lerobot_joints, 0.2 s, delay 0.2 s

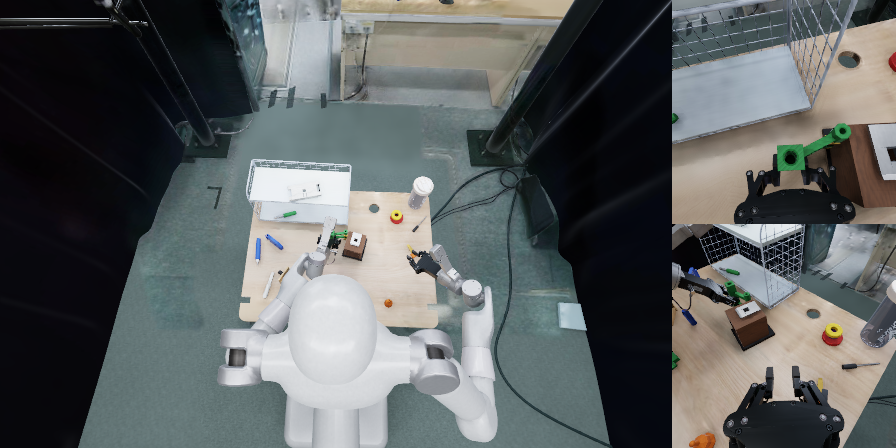R joints -29 35 17 -103 18 10 51, 368 -273 186, 63 62 -47, 70 -71 0, 23. L joints -7 8 35 -87 -29 39 26, 476 39 71, 69 -17 -71, -24 -97 1, 24. Camera -17 -4 1415, 38 2 -92, 3 -100 -1
{"right_j1.pos": -28.7, "right_j2.pos": 34.5, "right_j3.pos": 17.4, "right_j4.pos": -103.5, "right_j5.pos": 17.9, "right_j6.pos": 10.1, "right_j7.pos": 51.5, "right_grip.pos": 32, "left_j1.pos": -6.5, "left_j2.pos": 8.2, "left_j3.pos": 35.5, "left_j4.pos": -86.9, "left_j5.pos": -28.9, "left_j6.pos": 38.7, "left_j7.pos": 26.0, "left_grip.pos": 34}

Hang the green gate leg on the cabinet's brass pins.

{"right_j1.pos": -28.7, "right_j2.pos": 34.5, "right_j3.pos": 17.4, "right_j4.pos": -103.5, "right_j5.pos": 17.9, "right_j6.pos": 10.1, "right_j7.pos": 51.5, "right_grip.pos": 32, "left_j1.pos": -6.6, "left_j2.pos": 8.2, "left_j3.pos": 35.7, "left_j4.pos": -86.1, "left_j5.pos": -28.8, "left_j6.pos": 38.0, "left_j7.pos": 26.0, "left_grip.pos": 0}
